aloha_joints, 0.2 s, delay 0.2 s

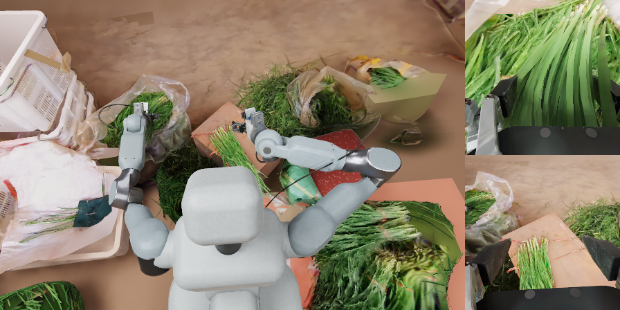R joints 31 34 -59 127 122 -18 61, 549 -94 600, 80 21 -55, 25 -97 -1, 89. L joints 9 -59 1 -45 -31 40 7, 819 407 355, 75 3 -66, -5 -99 -11, 78. Camera -141 -15 1505, 49 -2 -87, -8 -100 -2
[0.164, -1.038, 0.024, -0.782, -0.547, 0.706, 0.128, 0.77, 0.537, 0.600, -1.027, 2.214, 2.135, -0.322, 1.065, 0.88]

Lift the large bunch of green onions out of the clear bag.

[0.161, -1.027, 0.059, -0.785, -0.591, 0.696, 0.114, 1.00, 0.537, 0.600, -1.027, 2.214, 2.135, -0.322, 1.065, 0.89]
